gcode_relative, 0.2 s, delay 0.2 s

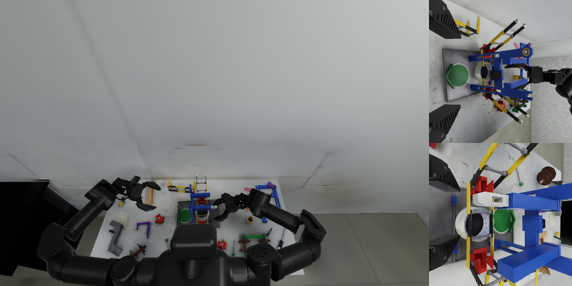R 350 -91 91, -4 68 -73, 100 4 -1, 76. L 383 224 216, -3 -82 -57, -100 4 0, 107. Camera -91 -56 1232, 67 -3 -74, -2 -100 2

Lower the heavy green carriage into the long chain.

T1 G91 G1 X-14.7 Y-25.4 Z-1.2 A-4.9 B0.1 C-0.4 S76.3
T2 G91 G1 X0.0 Y0.0 Z0.0 A0.0 B0.0 C0.0 S106.0
